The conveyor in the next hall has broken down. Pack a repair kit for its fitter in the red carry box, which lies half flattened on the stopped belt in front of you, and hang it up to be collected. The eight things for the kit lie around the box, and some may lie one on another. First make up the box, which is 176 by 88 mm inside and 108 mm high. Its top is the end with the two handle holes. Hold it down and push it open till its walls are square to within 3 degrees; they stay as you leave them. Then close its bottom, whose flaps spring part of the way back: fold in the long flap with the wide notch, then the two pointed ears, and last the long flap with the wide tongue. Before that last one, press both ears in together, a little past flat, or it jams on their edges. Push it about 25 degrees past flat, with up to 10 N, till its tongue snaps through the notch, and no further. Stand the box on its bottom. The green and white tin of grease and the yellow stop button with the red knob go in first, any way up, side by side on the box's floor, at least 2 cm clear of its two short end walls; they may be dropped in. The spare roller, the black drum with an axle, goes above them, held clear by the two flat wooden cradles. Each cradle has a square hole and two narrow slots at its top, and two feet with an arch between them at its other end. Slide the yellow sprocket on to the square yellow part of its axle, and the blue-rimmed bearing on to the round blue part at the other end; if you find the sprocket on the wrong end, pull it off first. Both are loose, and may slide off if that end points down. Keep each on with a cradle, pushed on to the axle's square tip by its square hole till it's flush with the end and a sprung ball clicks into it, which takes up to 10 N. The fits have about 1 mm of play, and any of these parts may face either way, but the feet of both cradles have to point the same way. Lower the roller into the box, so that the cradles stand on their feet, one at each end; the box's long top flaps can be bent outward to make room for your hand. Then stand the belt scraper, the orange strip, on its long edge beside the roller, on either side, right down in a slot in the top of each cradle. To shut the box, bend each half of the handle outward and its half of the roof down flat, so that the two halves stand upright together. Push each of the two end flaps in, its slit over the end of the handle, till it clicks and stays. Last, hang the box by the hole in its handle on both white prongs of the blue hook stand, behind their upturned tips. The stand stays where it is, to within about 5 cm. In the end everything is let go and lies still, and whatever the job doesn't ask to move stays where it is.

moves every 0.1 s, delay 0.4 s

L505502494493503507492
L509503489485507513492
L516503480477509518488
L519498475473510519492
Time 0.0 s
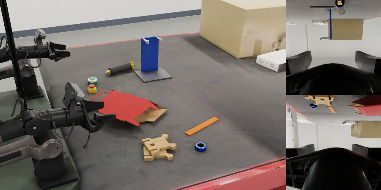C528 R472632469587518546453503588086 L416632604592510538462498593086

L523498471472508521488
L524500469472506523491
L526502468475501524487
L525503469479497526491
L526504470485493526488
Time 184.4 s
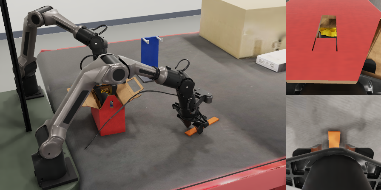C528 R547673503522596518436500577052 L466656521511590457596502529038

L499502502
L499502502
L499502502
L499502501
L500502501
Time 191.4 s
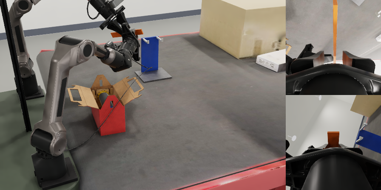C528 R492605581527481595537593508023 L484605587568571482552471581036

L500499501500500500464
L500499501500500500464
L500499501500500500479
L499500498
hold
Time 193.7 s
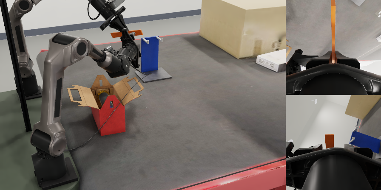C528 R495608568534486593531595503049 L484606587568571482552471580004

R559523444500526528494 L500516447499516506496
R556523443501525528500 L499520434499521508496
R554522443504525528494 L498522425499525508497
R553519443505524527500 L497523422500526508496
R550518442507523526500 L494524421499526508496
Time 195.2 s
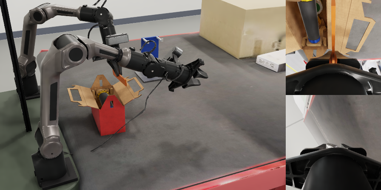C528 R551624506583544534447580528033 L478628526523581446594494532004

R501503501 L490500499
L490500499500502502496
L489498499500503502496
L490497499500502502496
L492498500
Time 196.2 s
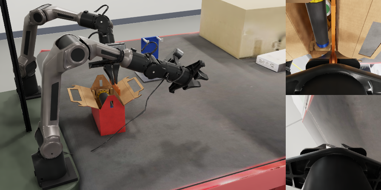C528 R552626506583545533446579527033 L474635522516582445596499526004

hold
L499503504
L498506508499499500496
L498510508502500501496
L502513506505499500496
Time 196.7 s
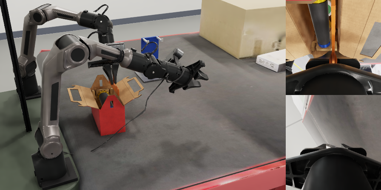C528 R552626506583545533446579527033 L473635522515582445597500526004

L505514504507499500496
L505517503509499501496
L506518501510499502496
L506517499510499502496
L504516500508499502496
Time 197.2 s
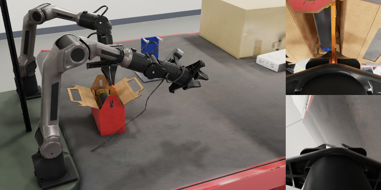C528 R552626506583545533446579527033 L471637523513583446597501525004

L503515501505500501496
L504513502503500500496
L504512502
L504512502
L505513502
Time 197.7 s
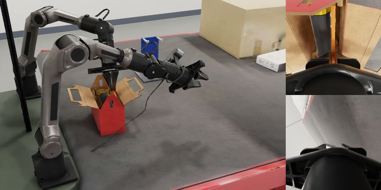C528 R552626506583545533446579527033 L472642522511588455596502526004

L505516503
L504517502
L504518502
L503519502
L503518501
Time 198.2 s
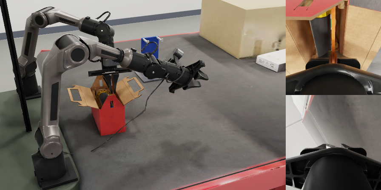C528 R552626506583545533446579527033 L472645522510589455596502527004

L503517501
L503512501
L503509501
L503506501
L502506501
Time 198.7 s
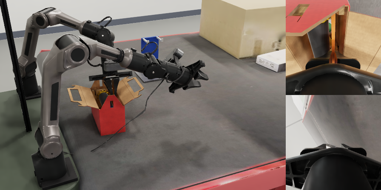C528 R552626506583545533446579527033 L472650523511589456596502527004

L502506501
L502505501
L502505501
L502505501
L501505501
L501505501
L501504501
L501504501
L501504501
L500504501
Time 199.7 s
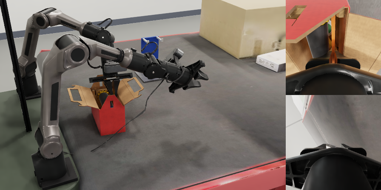C528 R552626506583545533446579527033 L473651523511589456596501527004

L500504501
L500504501
L500504502
L500504502
L500503501
L500504502
L500502502
L500501502
L500501502501500500514
L500501502501500500510
L500501502501500501506
L498500502
L498500502
L498500502
L498485502
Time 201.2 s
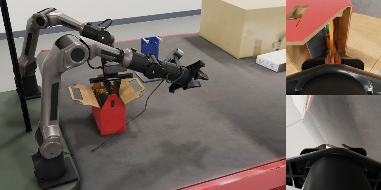C528 R552626506583545533446579527033 L473651522513589456596500527013

L497471501
L497457501500500500500
L498446500498499498500
L481451507495488503500
L464458515492477509500
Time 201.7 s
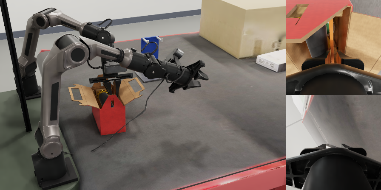C528 R552626506583545533446579527033 L473651522511590457597501526013

L453468524490467514500
L450477528489461516500
L455484526487458515496
L459489524487456514500
L476492514490469509500
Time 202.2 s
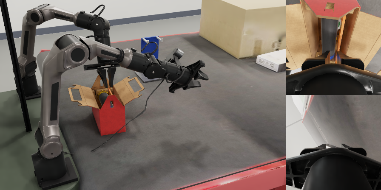C528 R552626506583545533446579527033 L466638526511590458592507539013

L491493506493483504500
L500494500495493500500
L502494499496497499500
L502495498497498499500
L503495498497498499500
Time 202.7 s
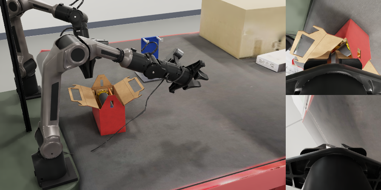C528 R552626506583545533446579527033 L448635536516588456559528576008

L503495499
L502497499
L501498500
hold
hold
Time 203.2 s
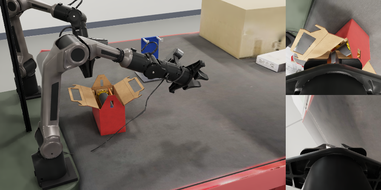C528 R552626506583545533446579527033 L448634536517587454557530577008

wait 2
L489504506496487504500
L477507513492473509500
R487510500502499511491 L471513516488463513500
R474520500504498522491 L472516515486459514500
R458529500508497534488 L476520511485459514500
R448532499511495541492 L478522508483459514500
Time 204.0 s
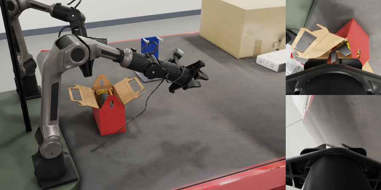C528 R552626506583545533446579527033 L447633537520586453550533580008

R442532498514494545489 L481524502482460515492
R438533500516492546492 L483526499481461515492
R434533502518490547493 L484527492480463517500
R431532504520488548500 L484528488480464518500
R427534505521488549494 L492523476485473515500
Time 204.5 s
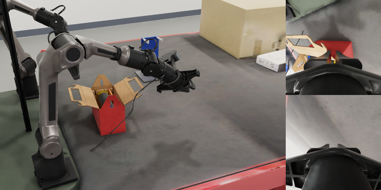C528 R540634506562567540422554532016 L435639543532581451494553584004

R424535506522487551500 L500517467490482512500
R430527518519489543500 L509511460495491507500
R436517529517490535500 L515507456499496503500
R447506542513492524500 L514488466
R452499551510493517500 L511471478
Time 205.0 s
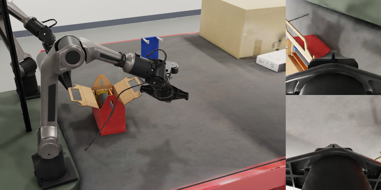C528 R520645504518578560405498531000 L428648537540576449447565555000

R457477543508494514500 L514463490
R463458529507495514500 L517462495503502499500
R458446515507496513500 L528464501503502498500
R449443507506494512500 L538467506503501498500
R436454501505493512500 L544477511503501498500
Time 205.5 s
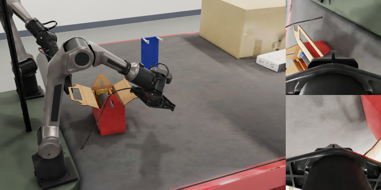C528 R507651515497573568407472525000 L432644524540575448440565547000

R429465499504492513500 L544485513503502499500
R423482493503492513500 L542494513503502499500
R419495488502492514500 L541499512503502499500
R437503492501493513500 L528502508
R457505497501493513500 L515502504
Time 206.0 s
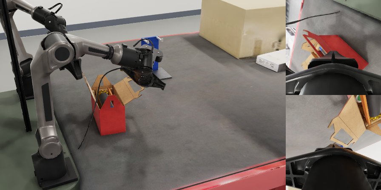C528 R499631519499570571408472526000 L444629525540575448440565547000

R480506495501494513500 L497501509
R493507489502494513500 L486501515
R504505480501496507514 L485499516505508496514
R512502476500498501509 L487496513509516492513
R521497470497503491512 L493494510514526487521
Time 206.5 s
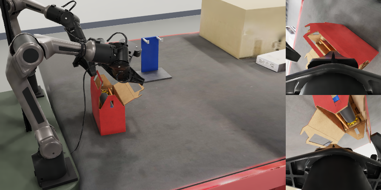C528 R482626515498570572408471525000 L455629528540576449441564549000

R526493466495507484506 L496493508517531484513
R533488462494510480513 L500491506518535482519
R538487461494513480510 L502490505518537480513
R534489465495512484507 L505492505518538480519
R530491469496510488500 L506496504518538481514
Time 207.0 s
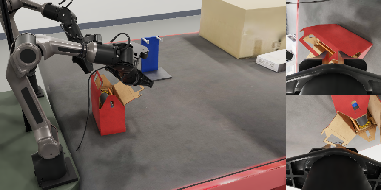C528 R492625504511572568406484532014 L450627534537577448457564564021

R516498483499505496500 L508497503517538481520
R504505495 L509498502516538481514
R496510503502498506500 L511498501515539481519
R494511505502497507500 L512498499514539481513
R494511505502497507500 L513499497513539481518
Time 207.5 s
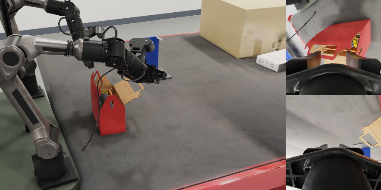C528 R508617489546569556415518549026 L451623535533578447507554584048

R494511505502497507500 L514499495512539480513
R494510505502497507500 L515500492511538480507
R495509505502498506500 L515500491510538480500
R497506504502499504500 L514504485508532485500
R498503502 L513509479506527490500
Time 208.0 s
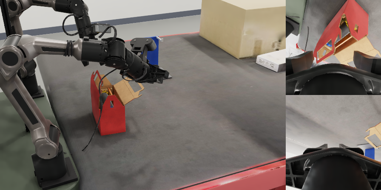C528 R510615486550568553417522550026 L456621536525580446567525570082

R499502501 L511516473503517496500
R499502501 L508520468501510499500
L503513476499504500500
L502504485
L500497492
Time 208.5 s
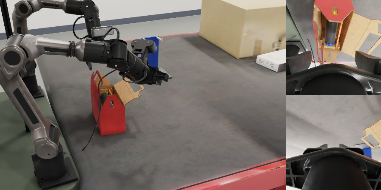C528 R509617487546569556415518549026 L463624532519582446594500534085

L499496495
L498497495
L498497495
L498497496
L499497498
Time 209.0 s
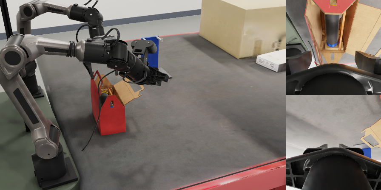C528 R509618487546569556415517549026 L465629526516582445596500529085

L499498499
L499498499
hold
hold
hold
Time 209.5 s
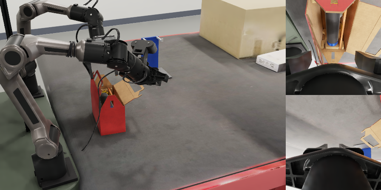C528 R509618487546569556415517549026 L465629525516582445596500529085

hold
R496516505503500509493
R492531511506499518493
R486547518512500529489
R482553523516500536492
R480551526519502539491
R480545526522503541494
R479537528524504541491
R479530529525504540495
R477519533521502532500 L499492506497501499500
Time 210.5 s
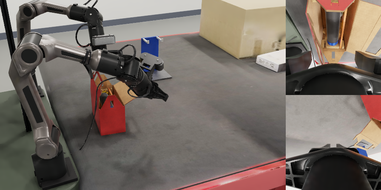C528 R507633493525573564416484551012 L465629525516582444596500529085

R474510537518500525500 L497484511493501498500
R473498543513497515500 L495479515490502497500
R471490547510495508500 L494480519489503498500
R477486534507494503500 L494489513493502500500
R482486519506494502500 L495497507496502501500
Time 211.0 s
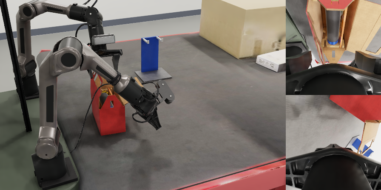C528 R503652503500560580444434550000 L465627525517580443596500528085

R483472512506494502500 L495503502498501502500
R483458512506494501500 L496505501499501503500
R476445512506494500500 L497505502499501503500
R468439511505493499500 L497505502499501503500
R456442507505492500500 L497505501
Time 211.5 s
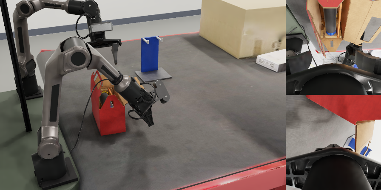C528 R499654514496556583451427547000 L464619530520573434596497527085

R447445504505492501500 L498504500
R439458498504491501500 L499503500
R433472493503491502500 L500502500
R449485494502492502500 L500502500
R467492497502493503500 L500502500
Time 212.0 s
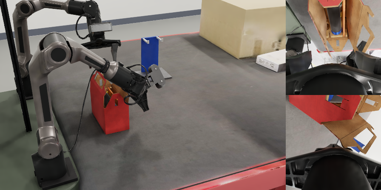C528 R494638517499555584452426547000 L463620530519572434597499526085

R489494492502493502500
R502495485502493502500
R511489480500496492514
R518483479497499482508
R523477476493502471509 L502508493504499501500
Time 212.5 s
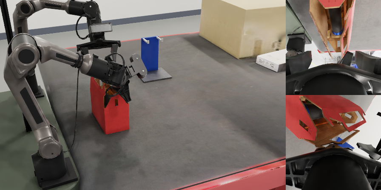C528 R480629515498553585451426545000 L463620530518572433597500526085

R527470474491504464500 L505516487508499502500
R530464472488506460510 L506521484511498503500
R533462471487508459508 L507520484512497502500
R536457468486510459511 L507510490509497500500
R539453466485512459508 L507502496505497498500
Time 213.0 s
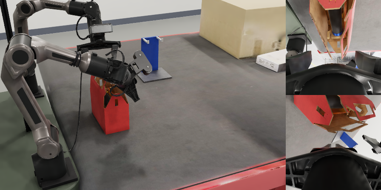C528 R489625506511557581439439551011 L463622530517574435597501526085

R537452466486513463500 L506496499502498496500
R534453467487512468500 L506494500501499495500
R523467477491508479500 L506494500501499495500
R513480485494505487500 L506494500501499496500
R506489492497502493500 L505494500501499496500
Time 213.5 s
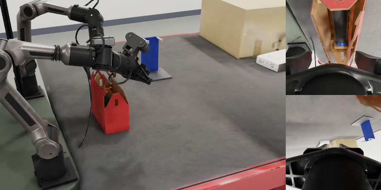C528 R502610495551554567427487567026 L463630525512582443596505527085

R504492494497502495500 L503495500501499497500
R504493494498502496500 L502496500
R504493495498502496500 L501496500
R503493496499501497500 L500497500
R502495497
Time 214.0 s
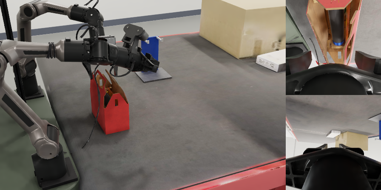C528 R508602489566547559431506572026 L464629525515582444596502528085

R501497498
hold
hold
hold
hold
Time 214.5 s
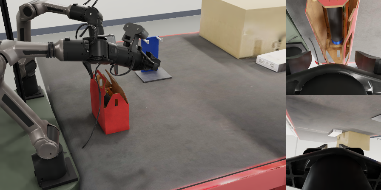C528 R509600488568546558432509573026 L465628525516582445596500529085

L506509498505495502500
L512518496510490504500
L511524497512491505500
L508528499511494505500
L504522502508497504500
L503515502505499502500
L502510503503500501481
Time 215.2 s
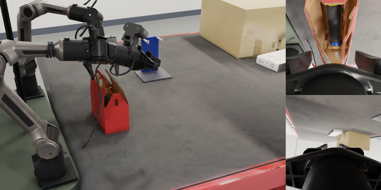C528 R509600488568545557432509573026 L466630524518585451594500534085

L502509502502500500481
L502510502501500500474
L502512502501500500482
L501515503502500501477
L500516503503500501485
